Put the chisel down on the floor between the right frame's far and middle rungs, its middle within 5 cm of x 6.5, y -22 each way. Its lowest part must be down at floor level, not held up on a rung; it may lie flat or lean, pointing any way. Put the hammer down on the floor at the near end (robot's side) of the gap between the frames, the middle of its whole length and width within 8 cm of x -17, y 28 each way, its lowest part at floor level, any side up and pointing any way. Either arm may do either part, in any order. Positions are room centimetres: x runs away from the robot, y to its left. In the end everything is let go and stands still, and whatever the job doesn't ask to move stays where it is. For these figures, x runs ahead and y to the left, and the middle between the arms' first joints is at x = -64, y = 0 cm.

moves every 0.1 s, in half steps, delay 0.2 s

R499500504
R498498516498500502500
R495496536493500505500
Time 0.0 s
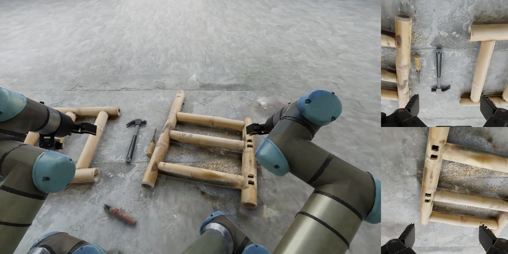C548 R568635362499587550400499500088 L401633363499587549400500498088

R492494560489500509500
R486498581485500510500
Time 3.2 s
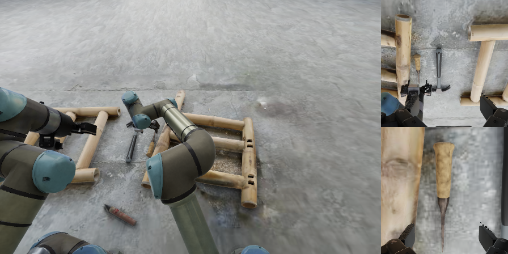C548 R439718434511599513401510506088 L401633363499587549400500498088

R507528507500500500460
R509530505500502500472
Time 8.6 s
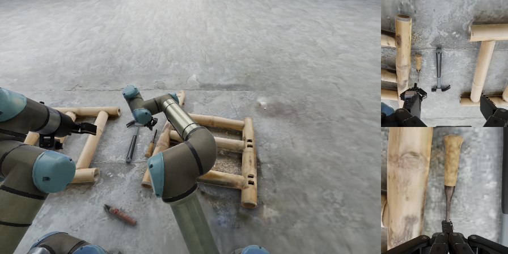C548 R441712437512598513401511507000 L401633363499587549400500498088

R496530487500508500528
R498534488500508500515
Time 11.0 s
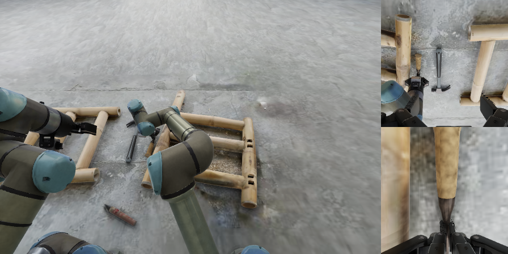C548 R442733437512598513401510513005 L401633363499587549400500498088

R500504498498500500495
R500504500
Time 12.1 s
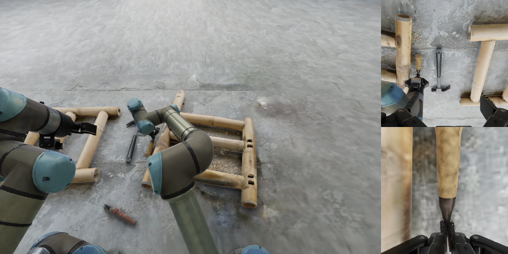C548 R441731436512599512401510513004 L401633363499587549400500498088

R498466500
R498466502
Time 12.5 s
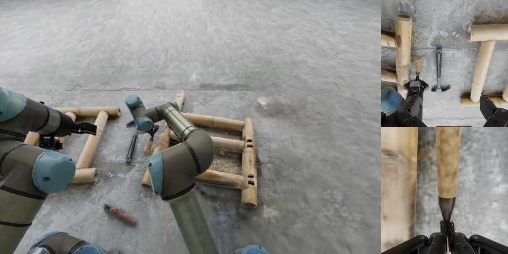C548 R441725436512599512401510513004 L401633363499587549400500498088

R498468500
R498466500
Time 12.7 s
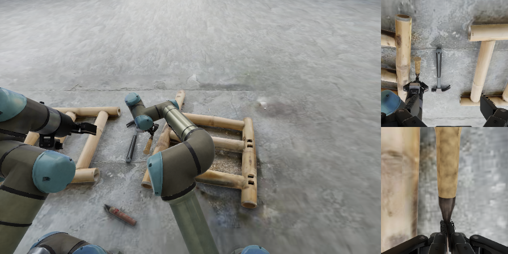C548 R441723436512599512401510513004 L401633363499587549400500498088

R500466500
R500466500
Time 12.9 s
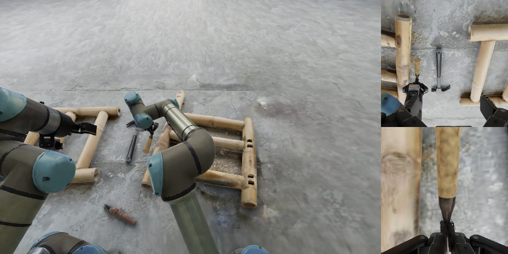C548 R441720436512599512401510513004 L401633363499587549400500498088

R500466500
R500466500
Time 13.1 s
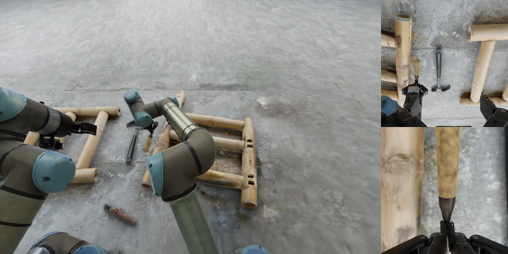C548 R441717436512599512401510513004 L401633363499587549400500498088

R500468500
R500468500
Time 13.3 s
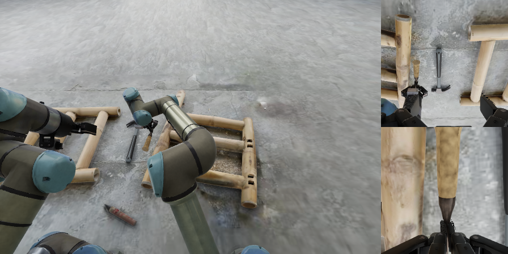C548 R441715436512599512401510513004 L401633363499587549400500498088

R500480500
R500488500
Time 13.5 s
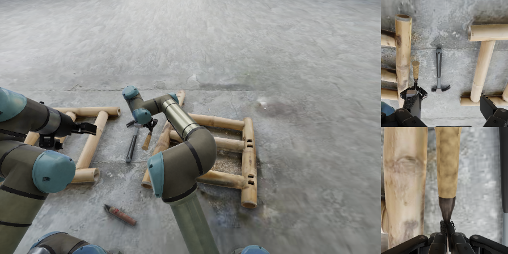C548 R441712436512599512401510513004 L401633363499587549400500498088

hold
hold
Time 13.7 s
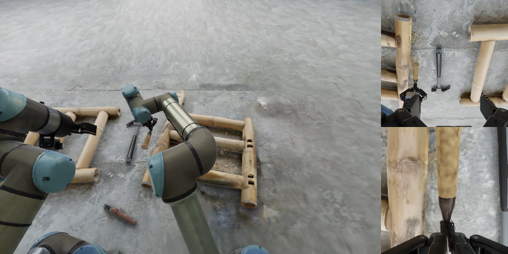C548 R441711436512599512401510513004 L401633363499587549400500498088

hold
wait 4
R512500504500504500496
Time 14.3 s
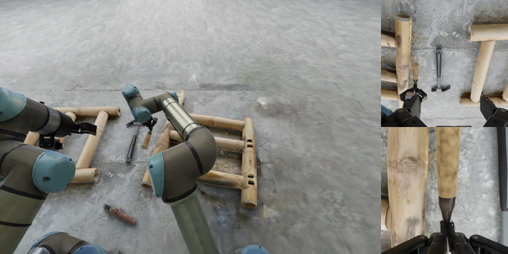C548 R441710436512599512401510513004 L401633363499587549400500498088

R538500515502516500496
R581500527502534502496
R622502538502552502496
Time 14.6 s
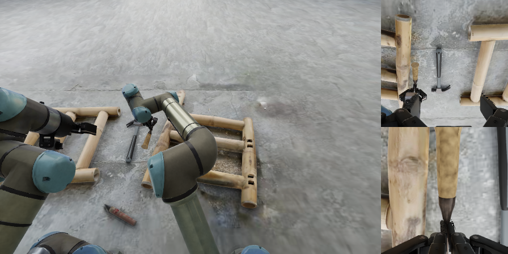C548 R442710437512599512402510514004 L401633363499587549400500498088

R658500542501566504496
R684500542503576504496
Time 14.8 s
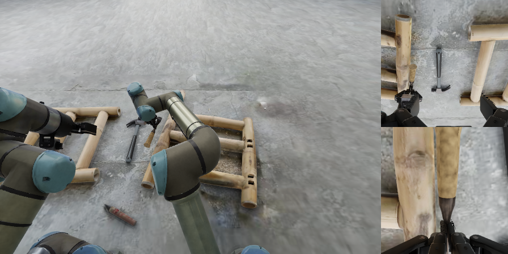C548 R450710440513599512404509526004 L401633363499587549400500498088

R706502532503586504496
R719502522503592504496
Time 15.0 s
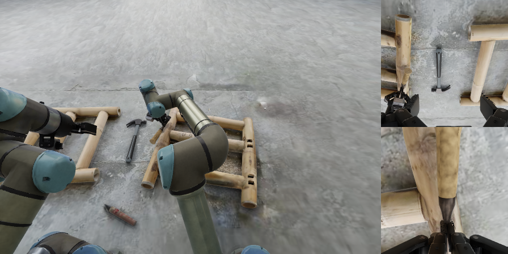C548 R465710444514599509412508546004 L401633363499587549400500498088

R722504510505594505496
R718504498506592503496
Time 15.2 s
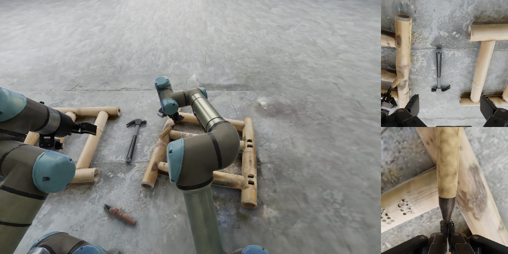C548 R485709447514599507428506569004 L401633363499587549400500498088

R706504484504590502496
R689504474504584502496
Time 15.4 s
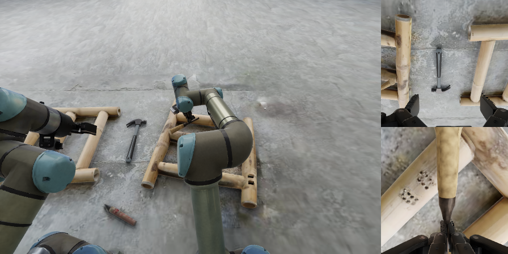C548 R505710447515599504451504587004 L401633363499587549400500498088

R665506469504576502496
R635506467504562501496
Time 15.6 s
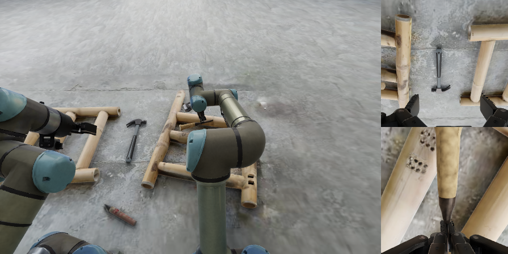C548 R524710446515599501478502598004 L401633363499587549400500498088

R600504473502548500496
R561504480500530500496
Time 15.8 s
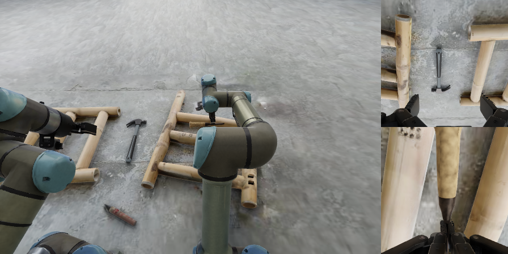C548 R539710443514599499501501600004 L401633363499587549400500498088

R525504491500514500496
R505504495
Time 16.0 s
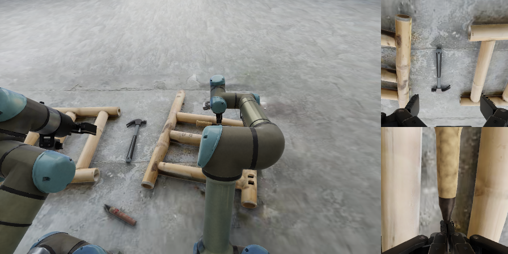C548 R547710441514599498516500599004 L401633363499587549400500498088

hold
hold
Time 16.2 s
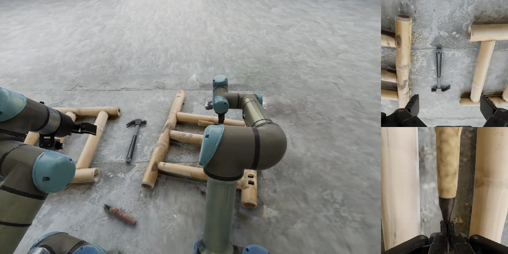C548 R549710440514599497519500598004 L401633363499587549400500498088

hold
hold
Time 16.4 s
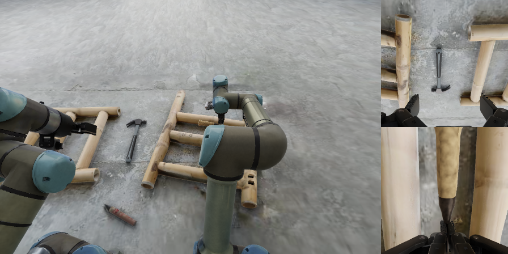C548 R549710440514599497519500598004 L401633363499587549400500498088

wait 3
R500512502
R500522502
R500532502
R500536500
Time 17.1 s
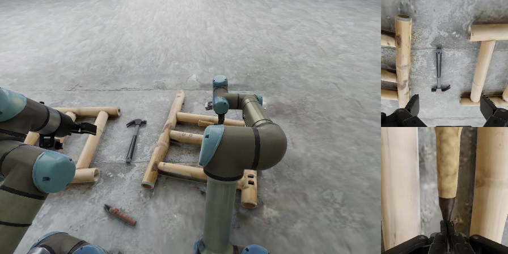C548 R549711440514599498519500598004 L401633363499587549400500498088

R500536500498502500496
R500536500
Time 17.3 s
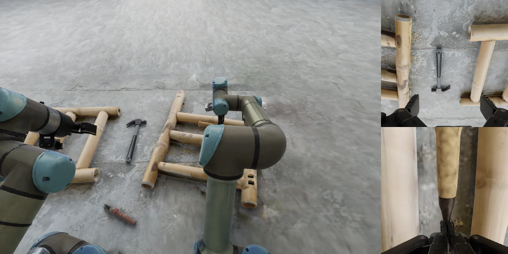C548 R549714440514599498519500598004 L401633363499587549400500498088

R500534500
R500534500
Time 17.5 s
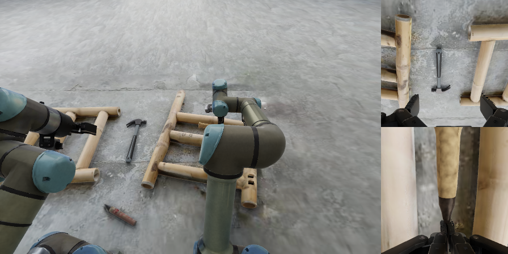C548 R549716440514599497520500598004 L401633363499587549400500498088

R500536500
R500536500
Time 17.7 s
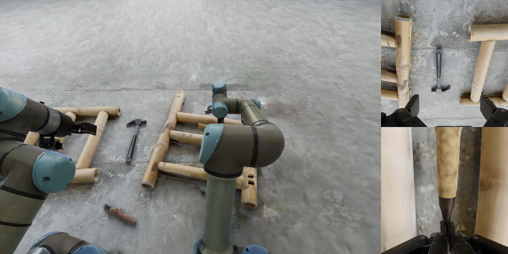C548 R549719441514599497520500598004 L401633363499587549400500498088

R500536500
R500534500
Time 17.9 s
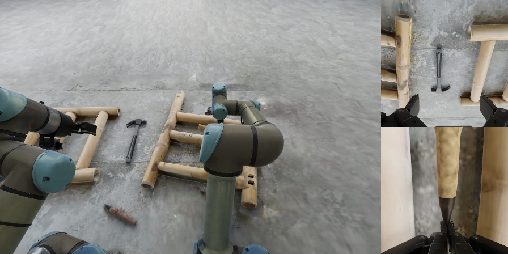C548 R549722441514599497520500598004 L401633363499587549400500498088

R500536498
R500536498
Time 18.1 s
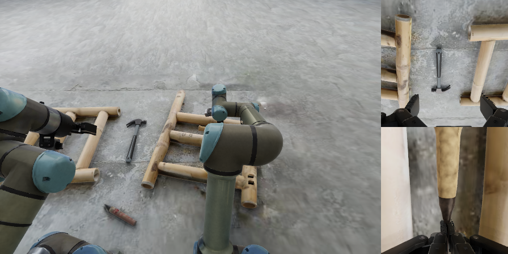C548 R549725441514599497520500598004 L401633363499587549400500498088

R500534498
R500530500
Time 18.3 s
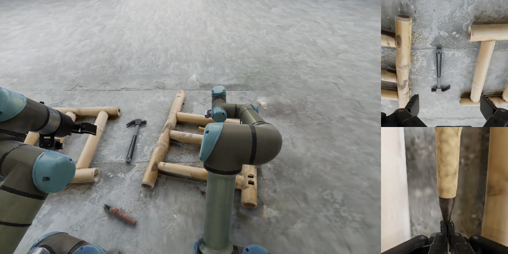C548 R549728441514599497520500598004 L401633363499587549400500498088

R500524498
R500520498
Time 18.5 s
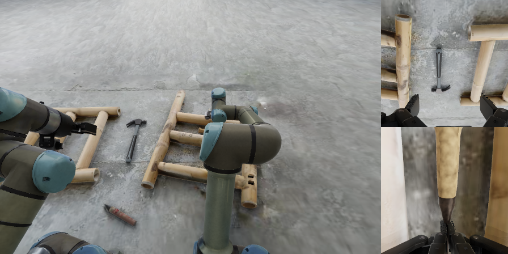C548 R549730441514599497520500598004 L401633363499587549400500498088

R498516498
R498512498
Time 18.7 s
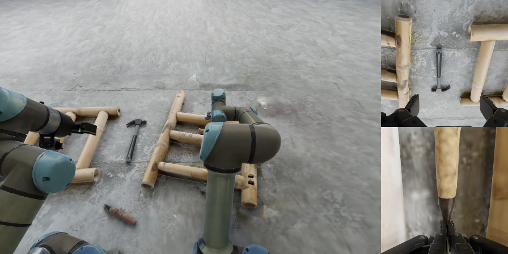C548 R549731441514599497520500598004 L401633363499587549400500498088

R498508498500500500522
R498506498500500500522
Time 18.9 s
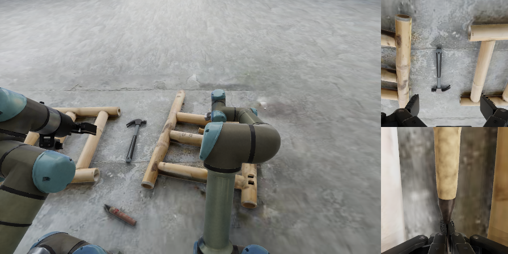C548 R550732441514599497520500598004 L401633363499587549400500498088

R498506498500500500522
R500502500500500500511
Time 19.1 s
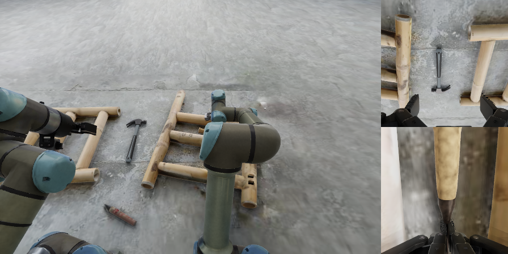C548 R549733441514599497520500598010 L401633363499587549400500498088

hold
hold
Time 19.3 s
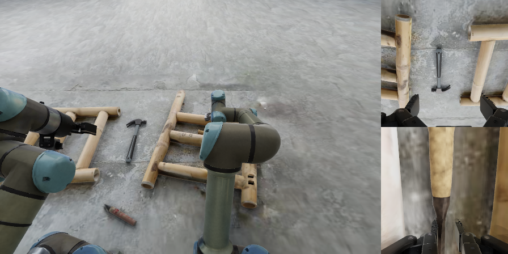C548 R549733441514599498520500598026 L401633363499587549400500498088

hold
hold
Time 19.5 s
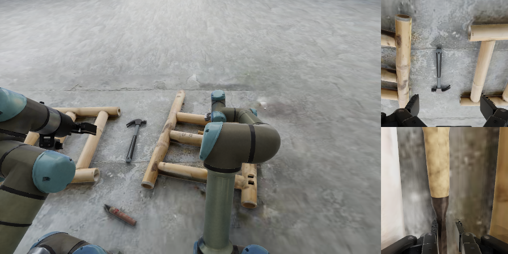C548 R549733441514599498520499598026 L401633363499587549400500498088

hold
hold
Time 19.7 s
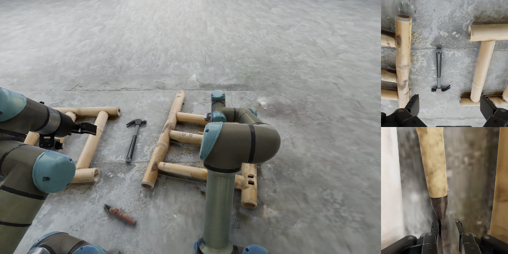C548 R549733441514599498520499598026 L401633363499587549400500498088

hold
R500492500
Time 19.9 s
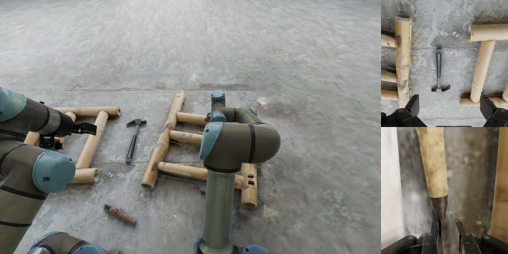C548 R549733441514599498520500598026 L401633363499587549400500498088

R500480500
R500470500
R499462504
R500462502
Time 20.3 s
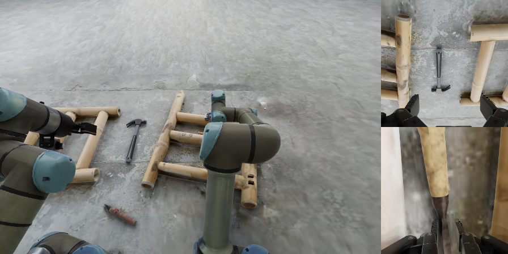C548 R549732440514599497520500598026 L401633363499587549400500498088

R500462502
R500464502500500500540
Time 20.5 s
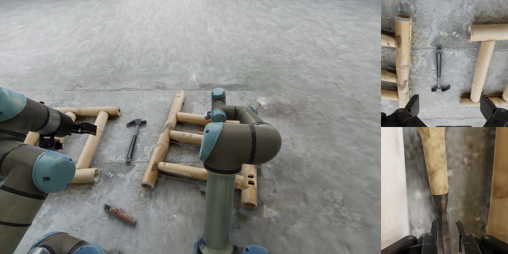C548 R549729440514599497520500598026 L401633363499587549400500498088

R499464504500500500540
R499464504500500500540
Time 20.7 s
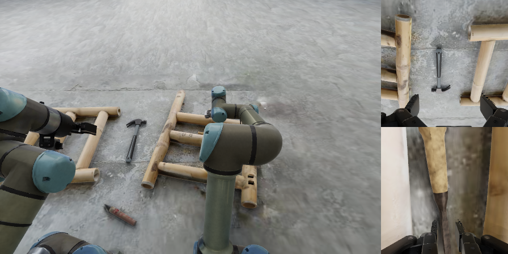C548 R549726440514599497520500598027 L401633363499587549400500498088

R500462502502500500540
R500464502502500500536
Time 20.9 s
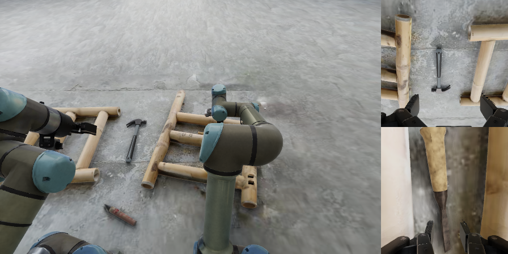C548 R549723440514599496520501598046 L401633363499587549400500498088

R500462502502500500523
R499464504500500500510
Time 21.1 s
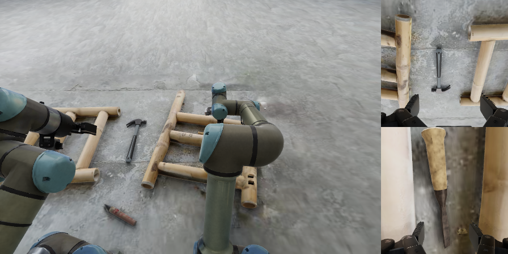C548 R549720440514599497520500598071 L401633363499587549400500498088

R499462504
R500464502
